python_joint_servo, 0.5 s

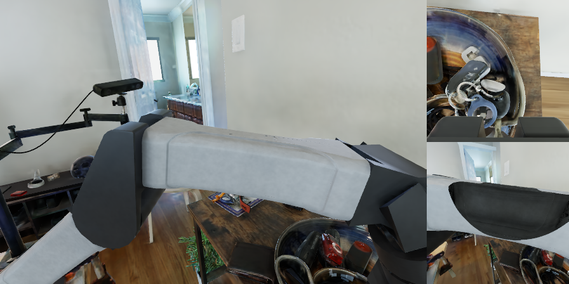R joints -34 144 133 -52 -14 -35, 474 -304 68, 50 -5 -87, 4 -100 8, 7. Camera 194 -357 410, 41 86 -31, 89 -45 -8
arm.servo_j([-0.598, 2.511, 2.321, -0.916, -0.239, -0.608])
arm.gripper.move(0.007)

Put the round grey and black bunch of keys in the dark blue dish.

arm.servo_j([-0.599, 2.517, 2.332, -0.902, -0.255, -0.602])
arm.gripper.move(0.000)
